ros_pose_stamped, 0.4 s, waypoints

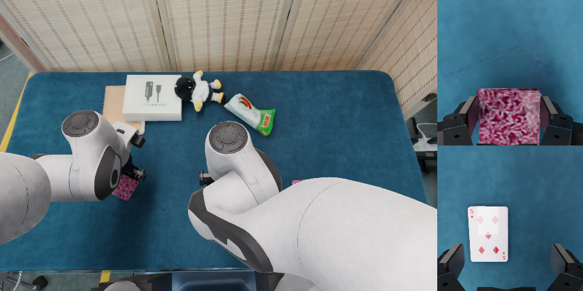R 311 -58 110, 0 -1 -100, -1 -100 1, 78. L 364 226 75, -3 0 -100, -45 -89 1, 53. Camera 114 -30 875, 38 -2 -92, -6 -100 0
right_pose: {position: {x: 0.3114, y: -0.0582, z: 0.1103}, orientation: {x: 1.000, y: -0.003, z: 0.001, w: 0.003}}
right_gripper: {position: 0.0784}
left_pose: {position: {x: 0.3642, y: 0.2264, z: 0.0754}, orientation: {x: 0.973, y: -0.232, z: -0.013, w: 0.002}}
left_gripper: {position: 0.0533}

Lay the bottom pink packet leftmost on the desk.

right_pose: {position: {x: 0.3116, y: -0.0581, z: 0.1104}, orientation: {x: 1.000, y: -0.003, z: 0.001, w: 0.003}}
right_gripper: {position: 0.0785}
left_pose: {position: {x: 0.3244, y: 0.2668, z: 0.0656}, orientation: {x: 0.996, y: -0.089, z: -0.001, w: -0.001}}
left_gripper: {position: 0.0432}
